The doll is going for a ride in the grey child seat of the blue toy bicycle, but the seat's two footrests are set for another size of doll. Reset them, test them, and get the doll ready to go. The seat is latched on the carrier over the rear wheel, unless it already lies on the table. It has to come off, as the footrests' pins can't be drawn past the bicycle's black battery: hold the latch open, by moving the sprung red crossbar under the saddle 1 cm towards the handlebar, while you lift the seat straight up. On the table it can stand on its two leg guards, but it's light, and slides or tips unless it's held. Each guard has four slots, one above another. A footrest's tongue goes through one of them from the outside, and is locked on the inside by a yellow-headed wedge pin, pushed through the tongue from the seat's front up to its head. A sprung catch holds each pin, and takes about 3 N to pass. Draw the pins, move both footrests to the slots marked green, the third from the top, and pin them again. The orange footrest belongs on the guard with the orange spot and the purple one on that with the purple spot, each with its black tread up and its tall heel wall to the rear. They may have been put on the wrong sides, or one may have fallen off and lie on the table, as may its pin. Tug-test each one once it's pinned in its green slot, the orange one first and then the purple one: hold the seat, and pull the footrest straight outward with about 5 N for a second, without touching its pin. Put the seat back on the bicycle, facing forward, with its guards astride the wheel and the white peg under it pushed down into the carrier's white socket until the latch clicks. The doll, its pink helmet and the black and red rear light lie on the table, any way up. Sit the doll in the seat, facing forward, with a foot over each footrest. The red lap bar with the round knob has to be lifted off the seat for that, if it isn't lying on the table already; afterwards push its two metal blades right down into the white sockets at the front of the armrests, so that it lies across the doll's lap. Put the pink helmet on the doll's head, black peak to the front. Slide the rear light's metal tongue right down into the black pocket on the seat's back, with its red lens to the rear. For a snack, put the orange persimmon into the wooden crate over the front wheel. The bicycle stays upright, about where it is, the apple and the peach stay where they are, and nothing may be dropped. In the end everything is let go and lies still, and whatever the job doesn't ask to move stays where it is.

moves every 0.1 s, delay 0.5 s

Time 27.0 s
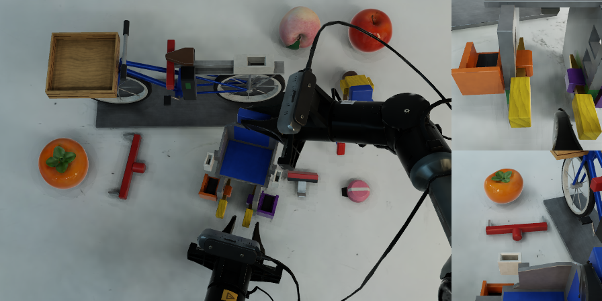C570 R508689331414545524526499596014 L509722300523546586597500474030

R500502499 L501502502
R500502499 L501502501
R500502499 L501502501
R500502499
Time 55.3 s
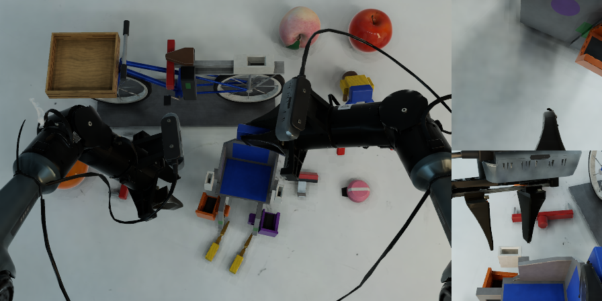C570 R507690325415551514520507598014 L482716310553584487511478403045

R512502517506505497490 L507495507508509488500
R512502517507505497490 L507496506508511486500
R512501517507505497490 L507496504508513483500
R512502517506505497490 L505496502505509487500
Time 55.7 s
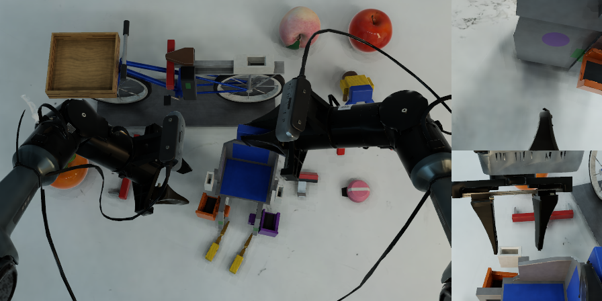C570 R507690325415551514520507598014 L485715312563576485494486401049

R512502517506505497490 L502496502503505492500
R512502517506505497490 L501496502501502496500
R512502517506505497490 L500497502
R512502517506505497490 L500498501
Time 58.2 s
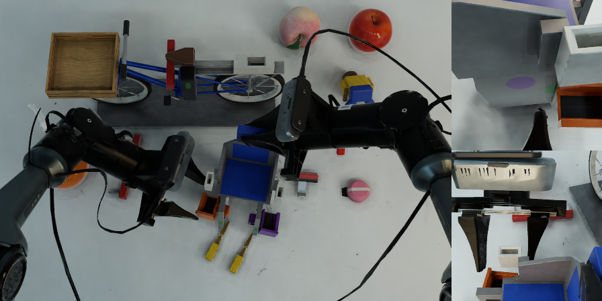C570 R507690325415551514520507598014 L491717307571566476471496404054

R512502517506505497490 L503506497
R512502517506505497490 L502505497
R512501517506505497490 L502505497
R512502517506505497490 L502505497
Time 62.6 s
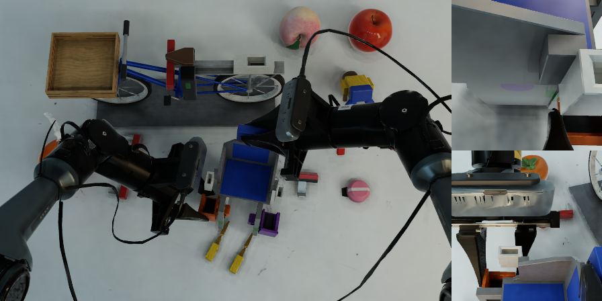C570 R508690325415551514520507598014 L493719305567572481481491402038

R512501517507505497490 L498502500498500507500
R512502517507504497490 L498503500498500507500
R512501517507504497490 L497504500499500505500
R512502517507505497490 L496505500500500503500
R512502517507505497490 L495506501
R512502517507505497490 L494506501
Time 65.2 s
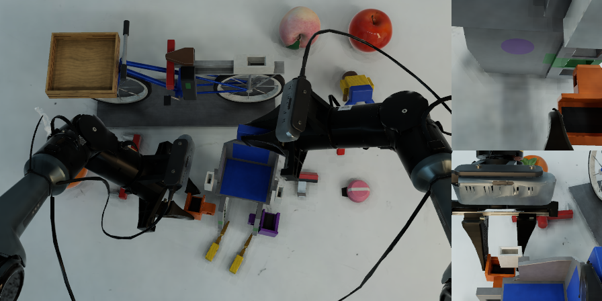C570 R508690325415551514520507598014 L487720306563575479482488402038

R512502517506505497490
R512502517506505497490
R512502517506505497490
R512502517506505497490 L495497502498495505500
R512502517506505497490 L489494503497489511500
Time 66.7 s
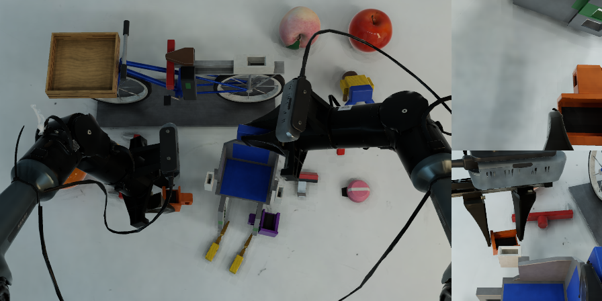C570 R508690325415551514520507598014 L477717309544589491514483402038

R512502517506505497490 L495491499500478507500
R512502517506505497490 L496492498500477506500
R512502517506505497490 L497492497501477505500
R512502517506505497490 L498492497501477505500
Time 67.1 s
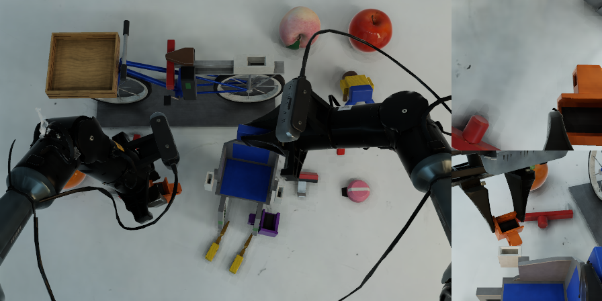C570 R508690325415551514520507598014 L474714310535594498535485408038

R512502517506505497490 L499493496502477504500
R512502517506505497490 L499494496502477504500
R512502517506505497490 L499495495503477503500
R512502517506505497490 L500495495503476502500
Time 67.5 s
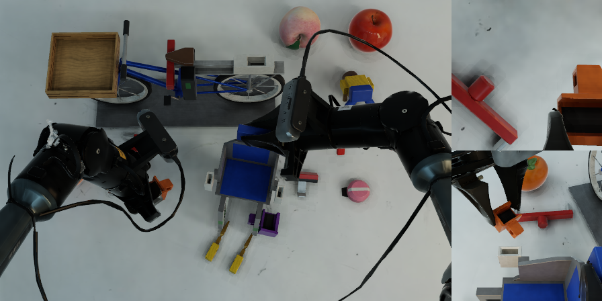C570 R508690325415551514520507598014 L471712309524597505561489421038

R512501517506505497490 L501495495503476501500
R512502517506505497490 L501495495503476501500
R512502517506505497490 L501495495504477500500
R512502517506505497490 L501496495505477500500
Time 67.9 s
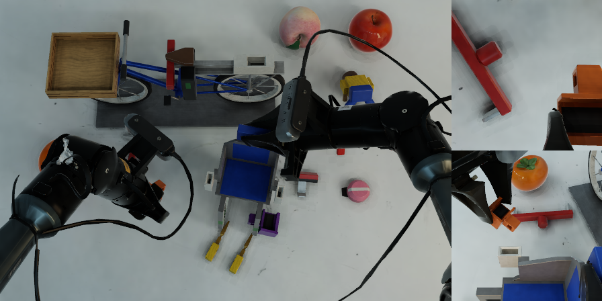C570 R508690325415551514520507598014 L469712307516598510579493439038

R512502517506505497490 L501497495506477500500
R512501517506505497490 L501497496506477500500
R512502517506505497490 L501498496507477499500
R512502517506505497490 L501499496507477499500
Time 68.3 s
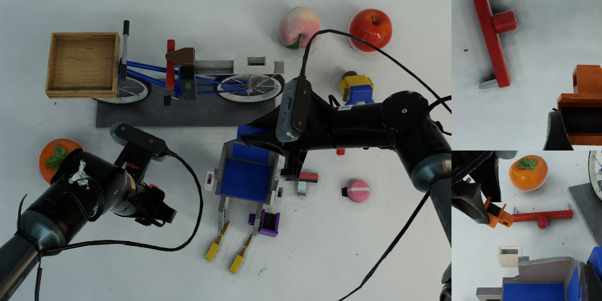C570 R508690325415551514520507598014 L468712304509598515593497463038

R512502517506505497490 L501501496508477499500
R512502517506505497490 L500502497509478499500
R512501517506505497490 L499505498510478500500
R512502517506505497490 L499507498511479500500
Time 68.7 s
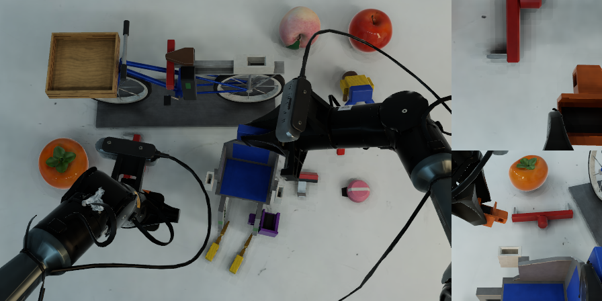C570 R508690325415551514520507598014 L467712302503598520599500485038

R512502517506505497490 L498514498512481502500
R512502517506505497490 L496520498513483504500
R512502517506505497490 L498516500510489503500
R512502517506505497490 L500517500509493503500
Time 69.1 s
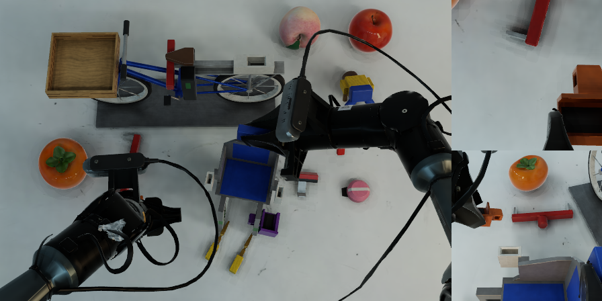C570 R508690325415551514520507598014 L466715300496596526599502511038

R512502517506505497490 L502516500508496503500
R512502517506505497490 L503517499508496503500
R512502517506505497490 L503513500506497502500
R512502517506505497490 L503511501504499500500
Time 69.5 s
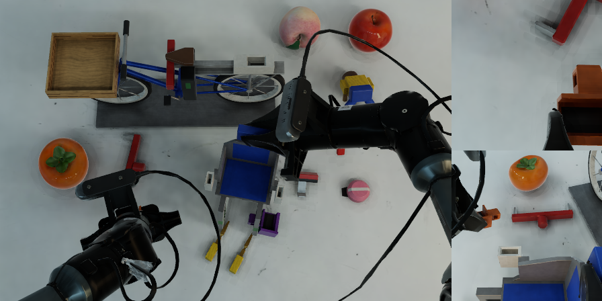C570 R508690325415551514520507598014 L463719299485592536595503532038

R512502517506505497490 L503509501
R512502517506505497490 L504509500
R512502517506505497490 L504509500
R512502517506505497490 L504510500
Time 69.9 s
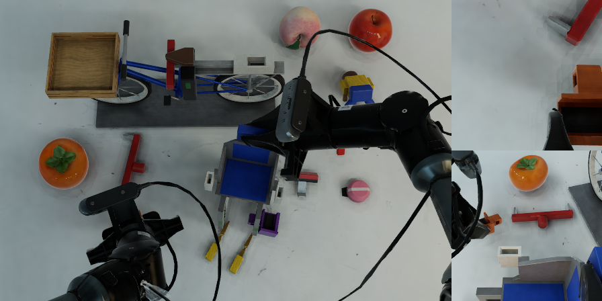C570 R508690325415551514520507598014 L463725298479588543592503538038

R512502517506505497490 L504510500501501500500
R512502517506505497490 L504507500
R512502517506505497490 L503504500
R512502517506505497490 L503502500
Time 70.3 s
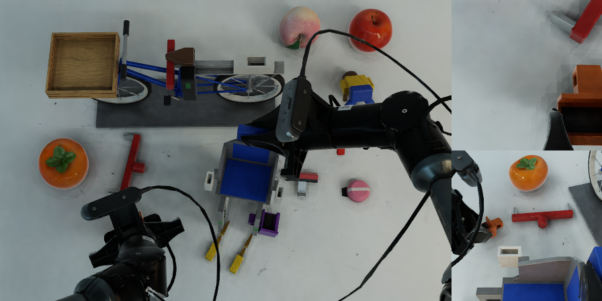C570 R508690325415551514520507598014 L463728299479587544592502539038

R512501517506505497490 L503501499
R512502517506505497490 L503501499
R512502517506505497490 L503501499
R512501517506505497490 L503501500
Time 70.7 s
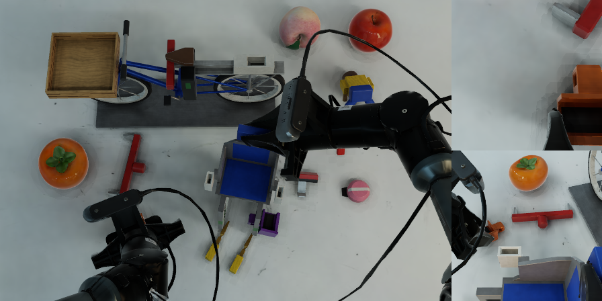C570 R508690325415551514520507598014 L463731299479587544592502539038

R512502517506505497490
R512502517506505497490
R512502517506505497490
R512502517506505497490 L501500500500500500517
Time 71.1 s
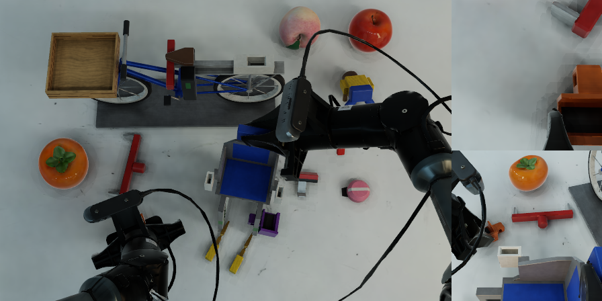C570 R508690325415551514520507598014 L463731299479587545592502539038

R512501517506505497490 L501500500500500500517
R512502517506505497490 L500500500500500500511
R512502517506505497490
R512502517506505497490
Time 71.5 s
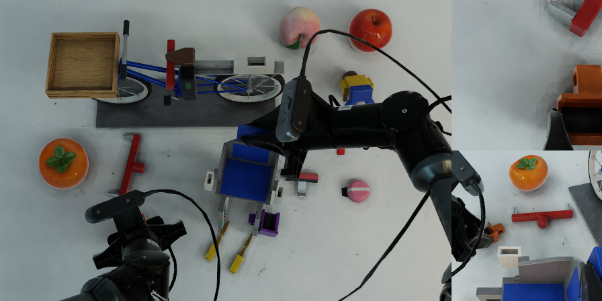C570 R508690325415551514520507598014 L463731299480587545592502538038

R512502517506505497490
R512502517506505497490
R512502517506505497490 L502491496
R512502517506505497490 L504482492
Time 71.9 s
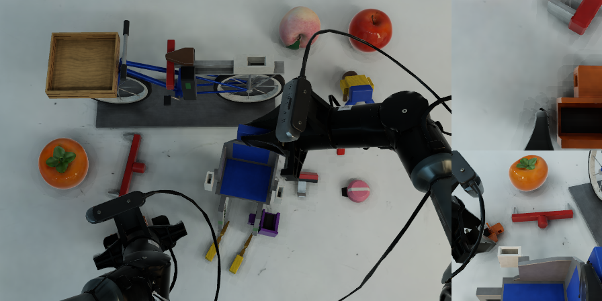C570 R508690325415551514520507598014 L464731298480587545593502538053

R512501517506505497490 L505474488
R512502517506505497490 L505470487
R512494517506505497490 L503478491
R512487517507505497490 L500487496
R514477518506509497490 L499493498
R516466519507514497490 L499494499
R519461521507520498490 L500494500
R519456521508525500490 L500495500
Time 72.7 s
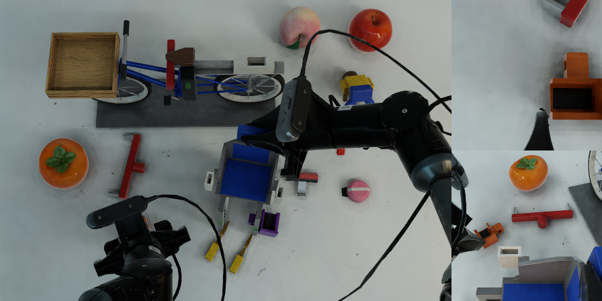C570 R508690325415551514520507598014 L466725295480587545593502537053

R516452520509527503490 L500496500
R515449518509528504490 L500497500
R513449517509528505490
R514451517509528505490
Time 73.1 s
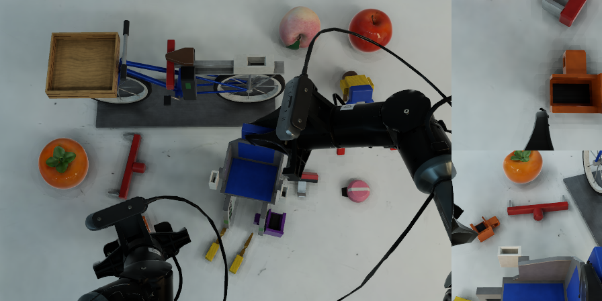C570 R511689326420557520528505596014 L465723294480587545593502538053

R514453516509528505490 L501496502496503495500
R515455516510528505490 L502492503492506490500
R515456515510528505490 L509489505491510485500
R515457515510528505490 L516488507493513483500
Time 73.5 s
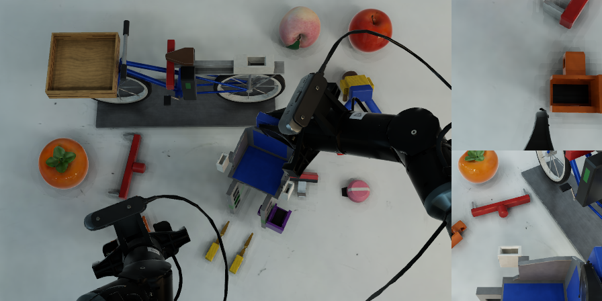C570 R515686328429560537548502588014 L465722294479587545592502538053

R514458515511526506490 L527490504496515482500
R513458514511524507490 L536493503499516482500
R511458514512520507490 L542494501501515481500
R509457513512517508490 L544494501503515481500
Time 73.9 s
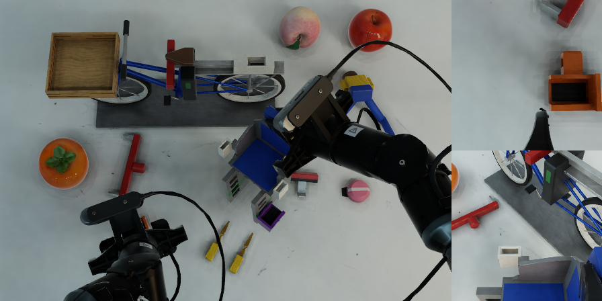C570 R518684329443562554568500573014 L465720294485590541594500535053

R506456513513514508490 L546492500506514481500
R504455512513512509490 L546491500507514482500
R502455511513510510490 L546490499509513482500
R500455510513509510490 L547490498510513482500
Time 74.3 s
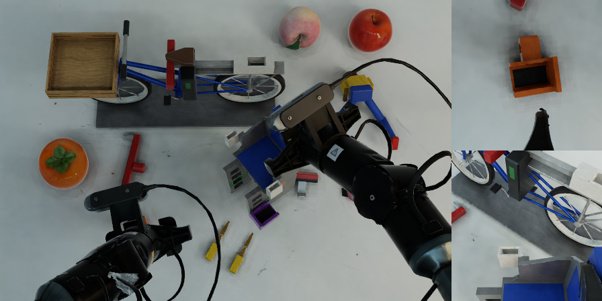C570 R521685329461564566584496554014 L475718293510594534597483518053

R498456509512508510490 L545490499513510483500
R497457508511508510490 L543490501514509484500
R497460507510508510490 L538491503516505486500
R499464506509509509490 L534491505519504488500
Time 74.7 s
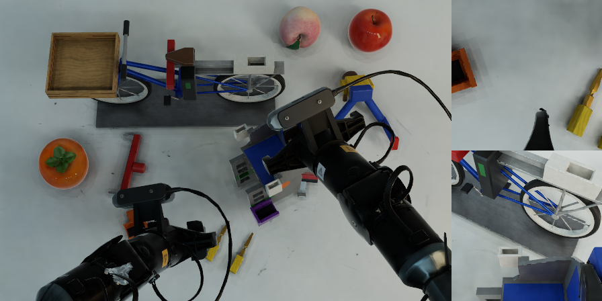C570 R524686330471564571590492543014 L487715293531589534594466504053

R500467506509510509490 L524492508521499491500
R500471506508512508490 L515493512523495495500
R501476506508515508490 L502496517523491500500
R501482505507518507490 L494499518522489504500
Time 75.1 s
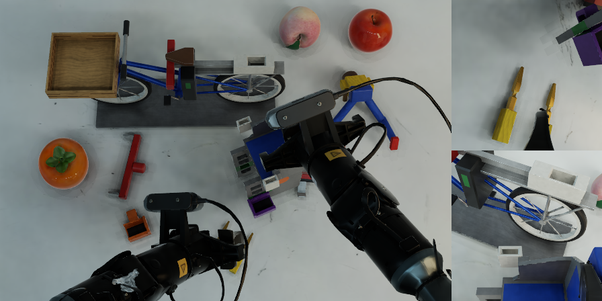C570 R524685331478562576593491535014 L502711291552576539585449487053

R502488505507521507490 L487502518521488509500
R503492505507523507490 L482505517519487511500
R503497506506521507490 L478507516517487514500
R503506506503519506490 L476508514515486516500
